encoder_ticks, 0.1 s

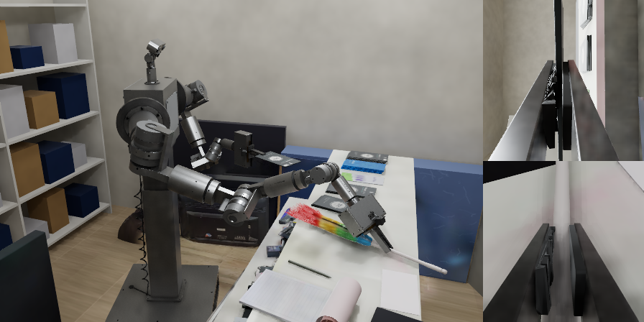R joints 164 -57 -74 -42 -27 69 13, 897 -762 343, 57 -48 -67, -64 -77 1, 9. L joints 63 95 -30 -93 40 47 39, 509 -68 403, 73 -68 0, 0 0 -100, 3. Torso joints 188. Base. Camera 487 -1938 1054, -4 94 -34, 100 4 0
3918,1396,1210,1568,1738,2835,2197,9,2765,3134,1704,988,2504,2582,2496,3,188,0,0,2048

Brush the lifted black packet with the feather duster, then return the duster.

3918,1397,1210,1568,1738,2835,2197,40,2765,3133,1704,989,2504,2582,2495,0,188,0,0,2048
